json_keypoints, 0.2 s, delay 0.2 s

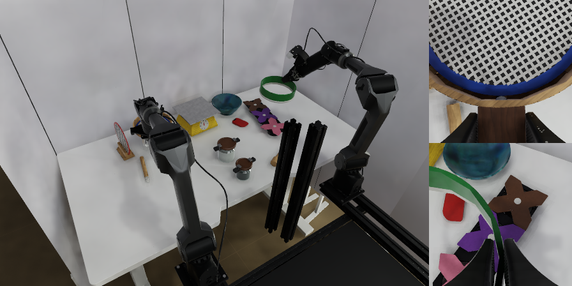R 398 -335 232, 64 29 -71, 41 -91 0, 6. L 475 231 112, 38 -15 -91, -36 -93 0, 30. Camera -393 497 848, 64 -40 -66, -53 -85 0
{"right": {"points": [320.7, -370.4, 317.1, 392.5, -323.7, 232.1, 403.0, -347.1, 232.0]}, "left": {"points": [428.6, 249.0, 221.2, 465.6, 208.0, 111.8, 483.7, 254.4, 111.9]}}

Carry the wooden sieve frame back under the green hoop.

{"right": {"points": [320.6, -370.4, 317.3, 393.7, -326.3, 232.3, 401.9, -344.5, 232.2]}, "left": {"points": [411.2, 240.9, 279.0, 455.7, 216.5, 169.8, 461.4, 235.6, 169.7]}}
